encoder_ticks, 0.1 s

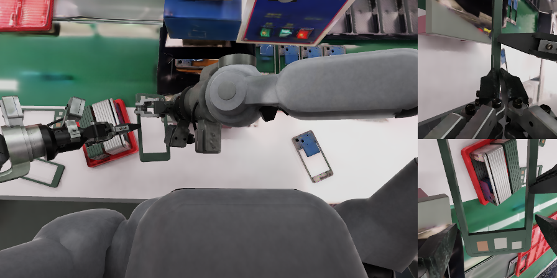R joints -105 -66 96 125 22 1 -29, 282 163 261, 12 61 -79, -14 80 59, 84. L joints 55 73 19 -137 -140 23 62, 242 194 280, 32 -76 -57, 3 -59 80, 6. Camera 110 24 880, 18 0 -98, 2 -100 0
851,1294,3145,3471,2301,2057,1715,84,2675,2880,2264,486,451,2315,2757,6

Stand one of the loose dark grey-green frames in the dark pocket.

851,1294,3145,3471,2301,2057,1715,88,2675,2880,2264,486,451,2315,2757,0
